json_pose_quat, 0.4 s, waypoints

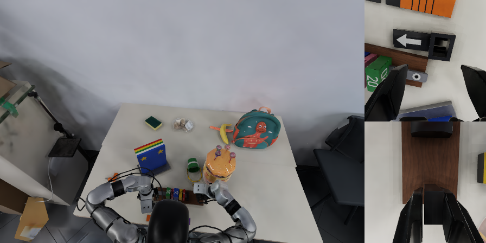R 254 -135 31, 1 42 -91, 100 -1 0, 14. L 205 120 77, -5 -6 -100, -19 98 -5, 59. Camera -78 -38 1030, 64 3 -77, 8 -100 3
{"right": {"position": [0.254, -0.135, 0.031], "rotation": [0.152, -0.695, -0.686, -0.154], "gripper": 0.014}, "left": {"position": [0.205, 0.120, 0.077], "rotation": [0.029, 0.096, -0.995, 0.028], "gripper": 0.059}}

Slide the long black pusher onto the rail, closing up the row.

{"right": {"rotation": [0.151, -0.695, -0.686, -0.153], "gripper": 0.000}, "left": {"position": [0.190, 0.129, 0.068], "rotation": [0.006, 0.045, -0.999, -0.004], "gripper": 0.056}}
